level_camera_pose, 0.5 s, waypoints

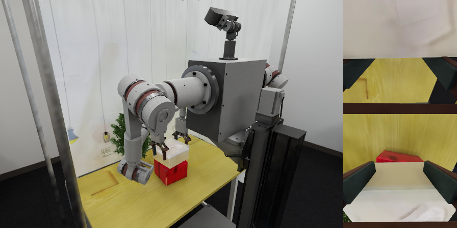R 60 608 1043, -4 100 -9, 70 -4 -72, 78. L -66 603 918, 9 99 -5, 70 -10 -71, 78. Camera 771, 0 34 94, 100 0 0
R515652511496600491570496428078 L483651480509599495570490429078

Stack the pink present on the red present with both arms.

R515655511494599489570496428078 L482653478510599496570490429078
